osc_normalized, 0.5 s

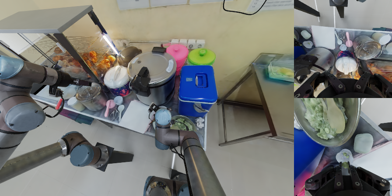R 426 -93 129, 46 11 -88, -55 82 -18, 22. L 372 378 432, 50 2 -87, -3 100 0, 88. Camera 122 -164 847, 47 27 -84, 29 -95 -14

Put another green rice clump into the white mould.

[0.097, 0.015, -0.139, 0.020, 0.098, 0.002, 0.49, 0.000, 0.000, 0.000, 0.000, 0.000, 0.000, -1.00]
